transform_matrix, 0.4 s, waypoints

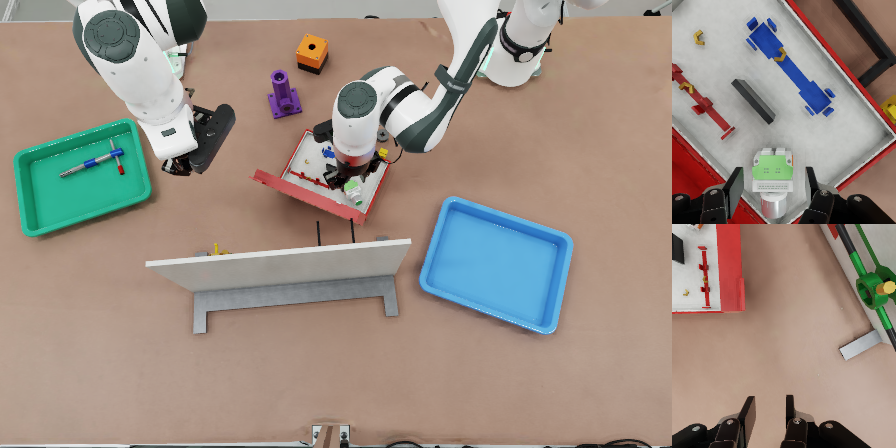R 444 -253 272, 0 0 -100, 92 -40 0, 30. L 399 63 71, -2 1 -100, -41 91 1, 56. Camera 850 35 1043, -33 -1 -94, 0 100 -1
right matrix: 0.401 0.916 -0.005 0.444 0.916 -0.401 0.000 -0.253 -0.002 -0.004 -1.000 0.272; gripper: 0.030
left matrix: -0.910 -0.413 -0.017 0.399 -0.414 0.910 0.006 0.063 0.013 0.013 -1.000 0.071; gripper: 0.056

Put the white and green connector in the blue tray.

right matrix: 0.401 0.916 -0.005 0.444 0.916 -0.401 0.001 -0.253 -0.002 -0.005 -1.000 0.272
left matrix: -0.913 -0.408 0.003 0.404 -0.408 0.913 -0.004 0.062 -0.001 -0.005 -1.000 0.044
